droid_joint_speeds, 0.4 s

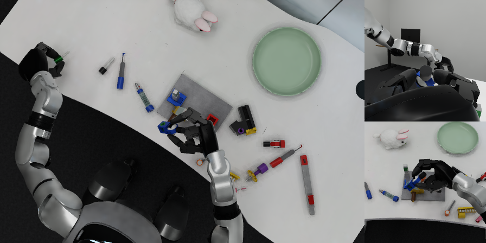R joints -34 -30 30 -5 44 28 4, 289 32 207, -33 94 8, 94 33 7, 25, tips -10 58 134, -11 92 132, -47 33 64. L joints -17 55 -6 24 -7 56 9, 302 411 63, 42 -25 -87, 47 88 -3, 13, tips 3 71 122, 6 92 129, 44 39 55. Camera 242 -26 1392, 6 4 -100, 50 -87 0

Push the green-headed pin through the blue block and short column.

[-0.24, -0.23, 0.35, -0.26, -0.79, -0.05, -0.32, 1.00, 0.000, 0.000, 0.000, 0.000, 0.000, 0.000, 0.000, 0.000, 0.000, 0.00, 0.00, 0.00, 0.00, 0.01, 0.00, -0.01, 1.00, 0.000, 0.000, 0.000, 0.000, 0.000, 0.000, 0.000, 0.000, 0.000]
